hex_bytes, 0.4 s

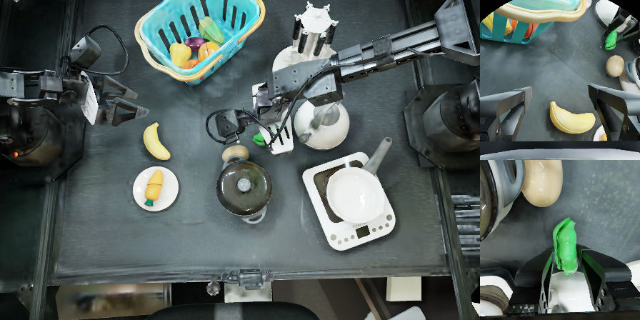R 65 764 283, -1 100 0, -24 0 97, 27. L -223 697 330, 79 58 17, 48 -44 -76, 62. Camera 792, -1 96 28, 100 1 0

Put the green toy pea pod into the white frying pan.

84778A6B1800800800B9F800800800800800800000
